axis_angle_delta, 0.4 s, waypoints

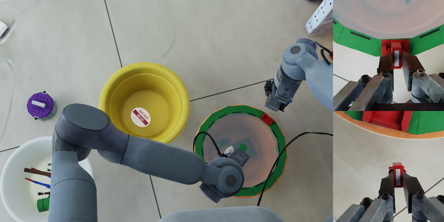R 443 -316 94, -11 4 -99, 48 88 -2, 12. L 192 -99 144, 4 -4 -100, -71 -70 0, 12. Camera 112 53 1433, 23 -1 -97, -6 -100 0

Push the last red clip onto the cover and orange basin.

right position: -3.8 0.1 5.0; rotation: 0.06 -0.03 -1.00 16.2; gripper: 0.0
left position: 0.0 0.0 0.0; gripper: 0.0
